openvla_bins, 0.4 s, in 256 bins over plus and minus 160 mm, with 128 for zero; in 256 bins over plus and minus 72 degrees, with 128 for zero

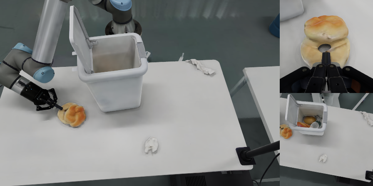R -389 71 892, 75 55 36, -39 81 -44, 0. Camera 864, 1 -47 -88

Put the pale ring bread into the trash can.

111 123 132 128 128 128 0
